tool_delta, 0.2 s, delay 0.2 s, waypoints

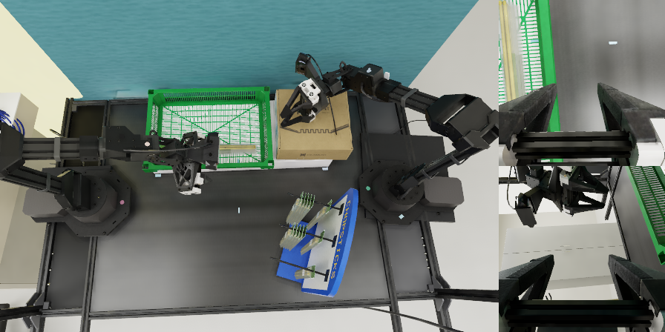R 90 780 400, -83 12 -54, 11 99 6, 56. L -104 851 279, 49 87 0, -3 2 -100, 41. Camera 1032, 0 95 33, 100 0 0

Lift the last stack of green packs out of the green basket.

R500501500500499501501 L454452498501473497501
